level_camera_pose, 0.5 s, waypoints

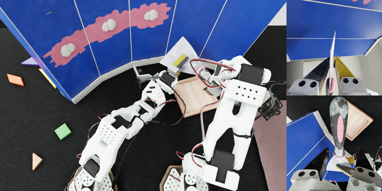R 177 386 219, 13 87 47, -65 43 -63, 41. L 114 404 289, 60 -31 73, -22 -95 -22, 2. Camera 573, 2 91 42, 100 -2 0
R544596305513587547435543437041 L528601322560469573478405478002

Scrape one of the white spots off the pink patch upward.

R545601306510592539434536433042 L528601322560468573475406478000
